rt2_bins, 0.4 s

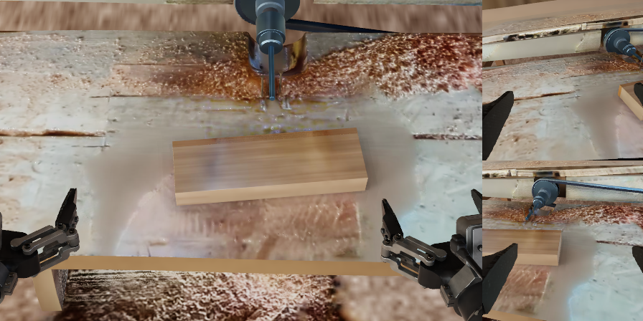R 544 -208 131, 95 16 -28, 16 -99 -2, 99. L 550 215 149, 96 -13 -25, -13 -99 0, 99. Camera 107 -8 814, 58 0 -82, 0 -100 0

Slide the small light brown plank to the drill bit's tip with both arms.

0 151 141 101 123 141 164 84 141 80 95 133 145 106 86
